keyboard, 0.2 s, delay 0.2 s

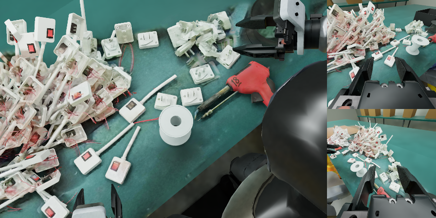R 132 597 345, -93 32 16, 18 4 98, 47. L -121 665 83, -14 41 90, 99 2 14, 48. Camera 770, -1 94 33, 100 1 0

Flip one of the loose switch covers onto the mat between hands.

R> a8 s4 q3 j1 x1 L> d3 f6 w7 k3 e2 x1
